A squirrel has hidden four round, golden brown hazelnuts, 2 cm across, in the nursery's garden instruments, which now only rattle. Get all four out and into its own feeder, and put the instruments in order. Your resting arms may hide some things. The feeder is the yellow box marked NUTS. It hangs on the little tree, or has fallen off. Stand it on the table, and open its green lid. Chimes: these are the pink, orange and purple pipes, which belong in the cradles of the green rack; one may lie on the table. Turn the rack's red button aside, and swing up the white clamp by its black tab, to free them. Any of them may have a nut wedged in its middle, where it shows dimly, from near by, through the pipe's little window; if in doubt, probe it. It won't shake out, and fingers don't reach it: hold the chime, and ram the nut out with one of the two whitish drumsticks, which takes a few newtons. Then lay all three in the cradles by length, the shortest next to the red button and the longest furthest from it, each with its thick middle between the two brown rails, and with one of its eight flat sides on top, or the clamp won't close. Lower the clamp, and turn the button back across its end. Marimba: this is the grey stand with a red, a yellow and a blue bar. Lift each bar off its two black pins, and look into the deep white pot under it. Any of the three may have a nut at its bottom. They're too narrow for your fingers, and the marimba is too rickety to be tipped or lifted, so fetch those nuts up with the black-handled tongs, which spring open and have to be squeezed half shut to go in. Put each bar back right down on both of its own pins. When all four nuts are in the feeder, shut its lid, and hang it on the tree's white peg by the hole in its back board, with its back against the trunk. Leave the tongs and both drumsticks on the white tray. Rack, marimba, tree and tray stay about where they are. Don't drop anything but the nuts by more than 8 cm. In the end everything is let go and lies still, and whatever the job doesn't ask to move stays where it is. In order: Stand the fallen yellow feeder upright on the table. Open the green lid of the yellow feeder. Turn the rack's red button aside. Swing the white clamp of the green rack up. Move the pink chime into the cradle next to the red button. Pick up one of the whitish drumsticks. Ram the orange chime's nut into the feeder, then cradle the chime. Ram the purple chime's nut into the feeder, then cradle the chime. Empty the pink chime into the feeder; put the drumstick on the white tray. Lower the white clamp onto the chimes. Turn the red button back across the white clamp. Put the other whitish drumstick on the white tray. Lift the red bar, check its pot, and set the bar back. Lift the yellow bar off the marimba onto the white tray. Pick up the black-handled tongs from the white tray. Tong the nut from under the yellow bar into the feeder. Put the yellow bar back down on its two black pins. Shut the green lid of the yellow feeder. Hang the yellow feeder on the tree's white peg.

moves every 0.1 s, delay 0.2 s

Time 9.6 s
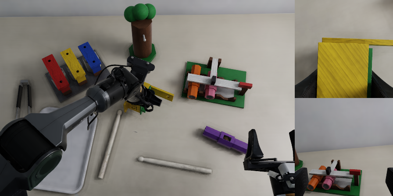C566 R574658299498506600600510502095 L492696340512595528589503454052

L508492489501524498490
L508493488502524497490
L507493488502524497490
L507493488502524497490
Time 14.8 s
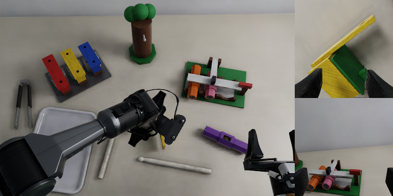C566 R574658299498506600600510502095 L502692315505597523441522422054

L504503494507517513493
L504503493507517512500
L504504493507517512500
L505504493507518513500
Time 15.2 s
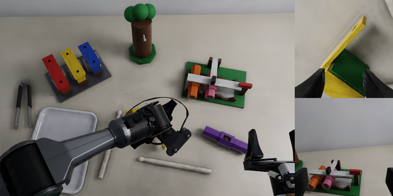C566 R574658299498506600600510502095 L504692313501596529427520435047

L505505492508519514500
L505504492508518514492
L505504493508518514492
L504504493507516513500
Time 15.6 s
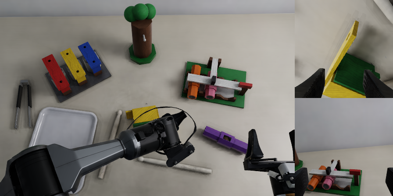C566 R574658299498506600600510502095 L507694310497593537414516452043

L504503494507515512500
L502502495505511510500
L501502496505510509493
L501502496505509509493
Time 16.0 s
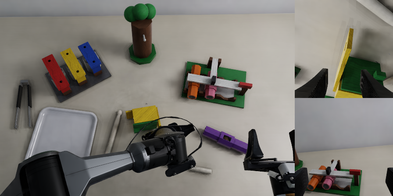C566 R574658299498506600600510502095 L510695308494590543405509470038

L501502495505510509500
L501502495505510509500
L499501497504507507500
L497500500503504506500
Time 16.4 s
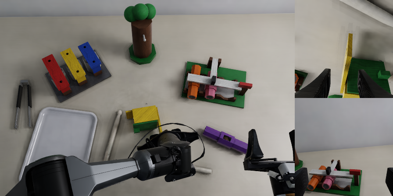C566 R574658299498506600600510502095 L511696306494588547402505479033

L495500501502502505500
L495501501502501504500
L495500501502500504500
L496500501502500503500
